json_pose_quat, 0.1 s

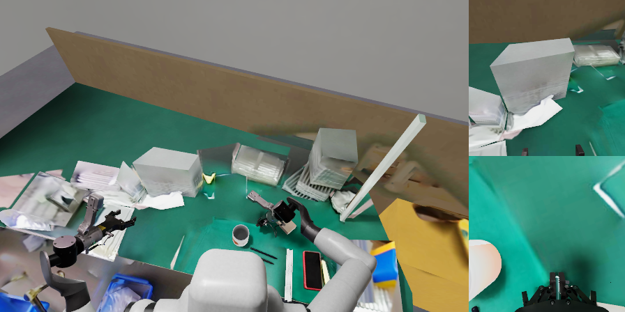R 473 -132 32, 25 30 -92, 77 -64 0, 5. L 358 429 283, 75 -32 -58, -37 -93 3, 71. Camera -59 -8 1217, 62 1 -78, 3 -100 1
{"right": {"position": [0.473, -0.132, 0.032], "rotation": [0.086, -0.888, -0.414, -0.182], "gripper": 0.005}, "left": {"position": [0.358, 0.429, 0.283], "rotation": [0.098, 0.875, -0.162, 0.446], "gripper": 0.071}}

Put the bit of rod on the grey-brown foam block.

{"right": {"position": [0.476, -0.132, 0.051], "rotation": [0.085, -0.887, -0.413, -0.188], "gripper": 0.000}}
